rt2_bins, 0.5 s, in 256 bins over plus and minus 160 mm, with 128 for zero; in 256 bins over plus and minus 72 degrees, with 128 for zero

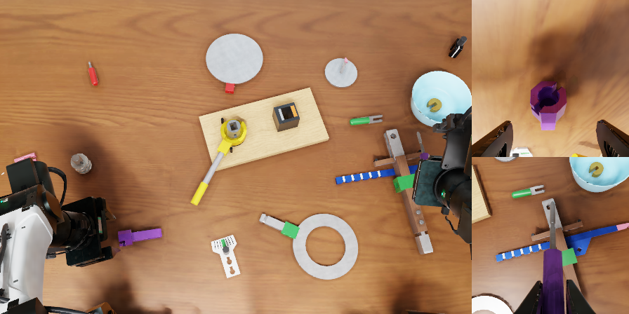R 265 -270 199, 57 -4 -82, -8 -100 0, 14. L 183 264 55, 11 -34 -93, 98 21 4, 55. Camera 35 35 898, 33 1 -94, 1 -100 0

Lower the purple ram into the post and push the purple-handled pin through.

0 128 128 128 128 128 128 255 129 121 110 129 128 128 102
